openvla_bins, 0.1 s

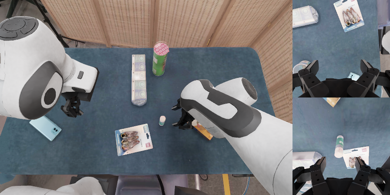R 125 81 734, -48 32 81, -2 92 -38, 60. L -213 9 588, 1 39 92, -17 91 -38, 85. Camera 862, -1 -38 -93

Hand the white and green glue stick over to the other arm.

127 128 130 128 128 128 180 128 128 128 128 128 128 255
